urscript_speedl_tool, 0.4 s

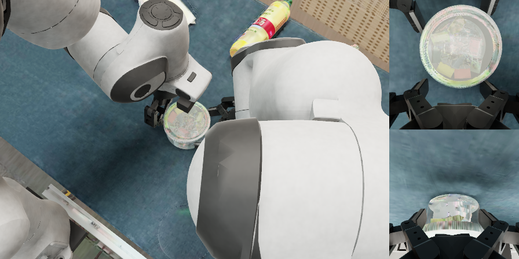R 21 868 394, -64 72 25, -34 2 -94, 80. L -58 852 441, -2 100 1, -52 0 -85, 80. Camera 902, 0 91 41, 100 0 0

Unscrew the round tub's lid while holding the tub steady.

speedl(in_tool([0.002, 0.010, 0.000, -0.01, 0.00, -0.01]), a=5) # right
rq_move(15) # right
speedl(in_tool([0.009, 0.019, -0.002, -0.01, -0.05, -0.70]), a=5) # left
rq_move(15) # left
